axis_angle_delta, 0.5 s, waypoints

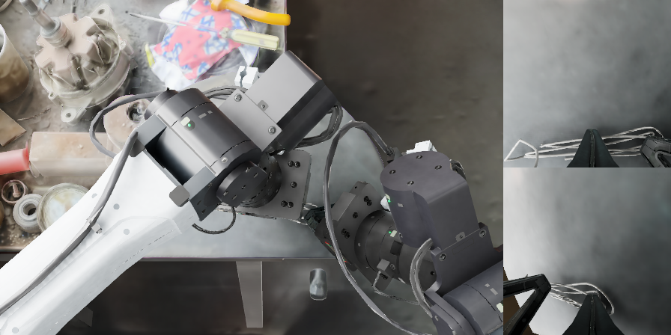R 204 -59 213, 46 58 -67, -35 -57 -74, 0. L 231 -10 225, 22 -21 -95, -22 -96 16, 0. Camera -12 -4 897, 37 2 -93, 1 -100 -2

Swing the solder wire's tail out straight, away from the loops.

right position: -0.3 -0.9 -2.8; rotation: -0.68 0.72 -0.15 5.9
left position: 2.1 2.2 -0.4; rotation: -0.35 -0.92 -0.18 15.9
